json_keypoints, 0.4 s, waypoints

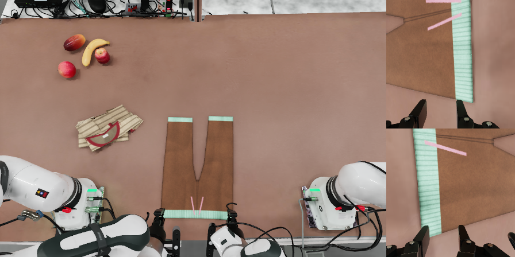R -97 -107 51, 53 -4 -85, 85 -6 53, 40. L -92 160 77, 53 -4 -85, -85 6 -53, 39. Camera -94 19 1036, 36 2 -93, 0 -100 -2
{"right": {"points": [-160.1, -102.4, 152.8, -121.9, -105.2, 35.2, -71.2, -108.7, 67.1]}, "left": {"points": [-155.1, 164.4, 178.7, -116.7, 161.4, 61.3, -66.5, 158.1, 92.7]}}

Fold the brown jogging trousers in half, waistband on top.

{"right": {"points": [-200.8, -112.7, 191.6, -164.5, -113.0, 73.4, -113.7, -120.5, 104.2]}, "left": {"points": [-195.2, 175.0, 213.6, -164.0, 169.0, 94.0, -111.9, 175.4, 122.1]}}
